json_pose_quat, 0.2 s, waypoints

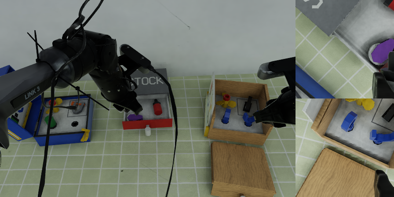R 351 -210 151, 45 11 -88, 23 -97 0, 20. L 422 111 125, 28 -12 -95, -72 -68 -12, 22. Camera 24 42 581, 67 2 -74, -1 -100 -4
{"right": {"position": [0.351, -0.210, 0.151], "rotation": [0.030, -0.964, -0.113, -0.239], "gripper": 0.020}, "left": {"position": [0.422, 0.111, 0.125], "rotation": [0.002, -0.905, 0.397, -0.151], "gripper": 0.022}}

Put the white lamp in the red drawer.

{"right": {"gripper": 0.019}, "left": {"position": [0.463, 0.110, 0.105], "rotation": [0.007, -0.873, 0.462, -0.155], "gripper": 0.017}}
